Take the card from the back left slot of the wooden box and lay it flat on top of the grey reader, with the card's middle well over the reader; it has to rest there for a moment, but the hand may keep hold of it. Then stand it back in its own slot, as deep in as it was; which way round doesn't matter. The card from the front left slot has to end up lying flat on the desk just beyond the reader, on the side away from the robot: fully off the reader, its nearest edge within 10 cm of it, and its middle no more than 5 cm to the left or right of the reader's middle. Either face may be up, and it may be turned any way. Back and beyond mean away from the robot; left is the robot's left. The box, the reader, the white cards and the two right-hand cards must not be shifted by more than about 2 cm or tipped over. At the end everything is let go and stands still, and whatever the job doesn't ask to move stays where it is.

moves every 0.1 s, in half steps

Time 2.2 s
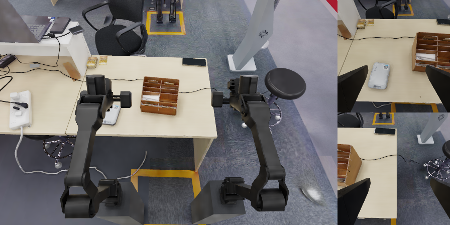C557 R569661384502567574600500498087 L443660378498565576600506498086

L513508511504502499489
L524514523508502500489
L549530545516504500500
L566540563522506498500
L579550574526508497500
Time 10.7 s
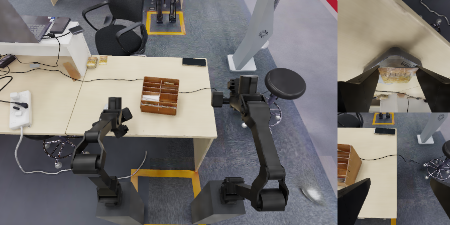C557 R569661384502567574600500498087 L429722378467581548414496449051

L500506500
L500510500
L500510500
L500508500
L500508500501500502500
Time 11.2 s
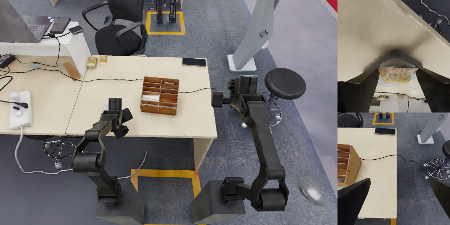C557 R569661384502567574600500498087 L429724378467581548414496449051

L500510500
L498508501
L498506499
L499506498
L499510498
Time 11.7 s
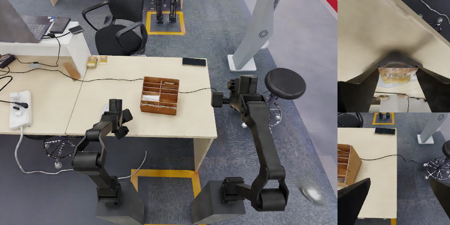C557 R569661384502567574600500498087 L429725378467580549414496449051

L499510498
L499508498
L499508498
L500500500
L500500500
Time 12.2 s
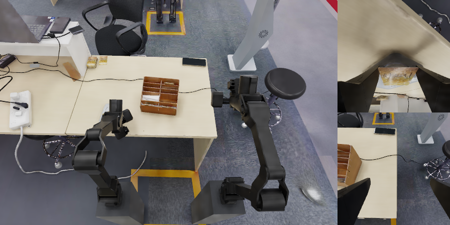C557 R569661384502567574600500498087 L429726379466580549414495449051

hold
hold
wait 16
L502480501502498499500
L503460503505496497500
L509426512511490493500
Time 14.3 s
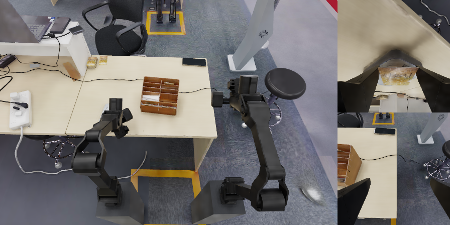C557 R569661384502567574600500498087 L429721379467581549415497447051

L517404516516484490500
L527408524524476481500
L533424531531468475500
L539434537535464468500
L541442537538462465500
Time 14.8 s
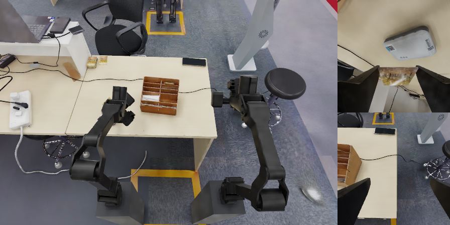C557 R569661384502567574600500498087 L438703386468575558433526430051

L543446536537464461500
L543444536537464459500
L543444538536466456500
L543446538536468456500
L543444538535470454500
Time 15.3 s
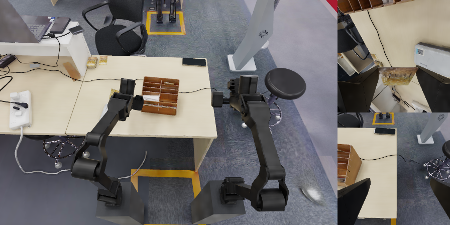C557 R569661384502567574600500498087 L449690396473565571472565429051

L543446536532470450500
L543450536533470446500
L543454538531474446500
L545460538531476444500
L545462538530476441500
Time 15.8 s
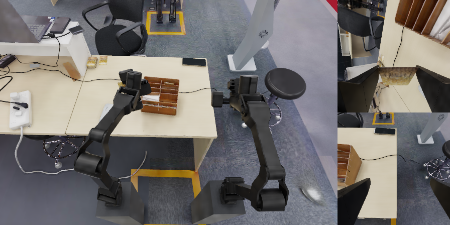C557 R569661384502567574600500498087 L459680406480557580517582446051

L545468538527478437500
L545470538527480435500
L545476538524482434500
L545480538524484432500
L547486537521486430500
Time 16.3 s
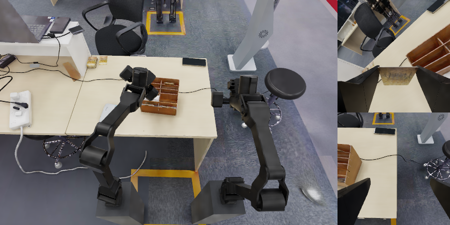C557 R569661384502567574600500498087 L471674416494545589572564473051

L545488538519488429500
L545488538516490428500
L547488537516492428500
L540502533512494437500
L533514531509496448500
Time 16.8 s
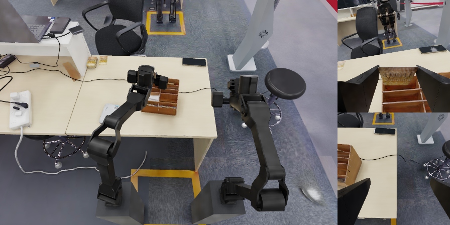C557 R569661384502567574600500498087 L481674426508533594598514487051

L520526520505498472500
L507530513501500487500
L501516504
hold
L500494500
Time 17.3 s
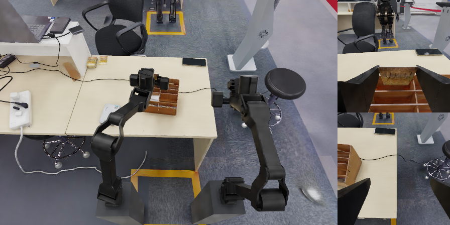C557 R569661384502567574600500498087 L482679428511532594599506487051

L500492500
L500492500
L500496500
hold
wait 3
L501512502
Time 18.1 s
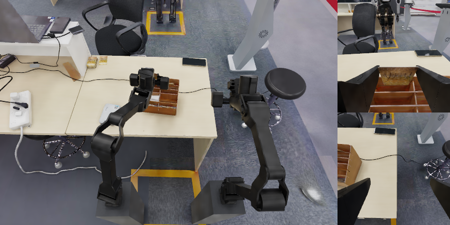C557 R569661384502567574600500498087 L482679428511531595599506487051

L501528504
L502544506
L500552508
L501552510
L501548510
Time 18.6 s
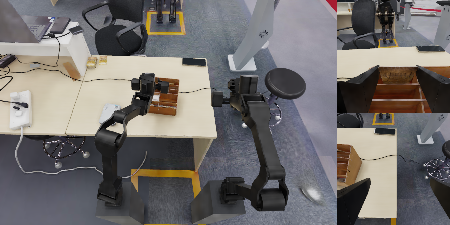C557 R569661384502567574600500498087 L483689429511531595599506487051

L502538506
L499526504
L501512502
L500506500
hold
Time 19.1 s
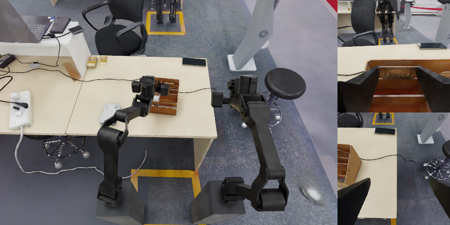C557 R569661384502567574600500498087 L482694430510531595599505487051

hold
hold
hold
L500502500498500501524
L500502500498498501524
L501500502500500500513
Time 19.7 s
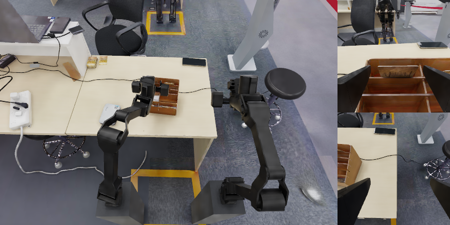C557 R569661384502567574600500498087 L483694430510531594599506487077

hold
hold
hold
hold
L497492482
L495482464
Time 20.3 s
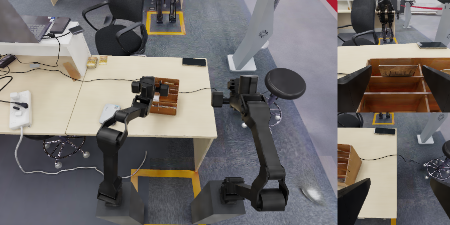C557 R569661384502567574600500498087 L482693428511531594599506487075

L492480438482500503500
L490480422464500505500
L490490420444500506500
L489498426436498506500
L489504433432498507500
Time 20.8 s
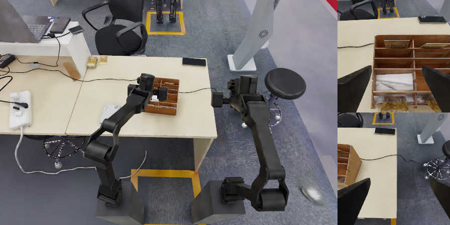C557 R569661384502567574600500498087 L480690410507566575599505486075

L490512437430500508500
L492520444428500508500
L493528448428500508500
L495532458436500506500
L494530469444500506500
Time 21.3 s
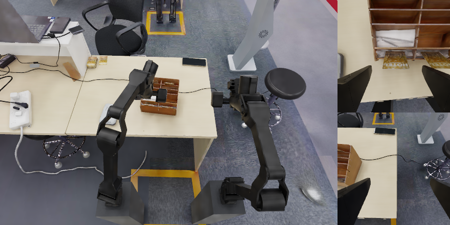C557 R569661384502567574600500498087 L478696398502596529599503484075

L497520480460500504500
L498514486474500503500
L498506494490500501500
hold
hold
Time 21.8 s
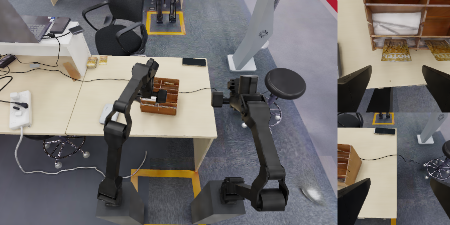C557 R569661384502567574600500498087 L478700395500600509599501484075

hold
hold
L502508506496500501500
L501518510492500500500
L501532512488502501500
L499540511486502502500
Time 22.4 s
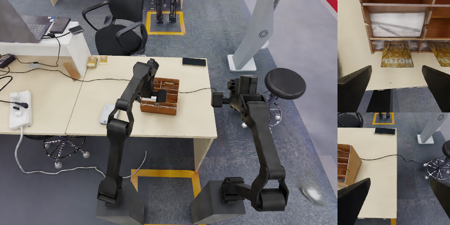C557 R569661384502567574600500498087 L478703397500600504599501484075

L500536506490500503495
L501528504494500502495
L501514502496500501495
L501506502498500499495
L500500500500500500495
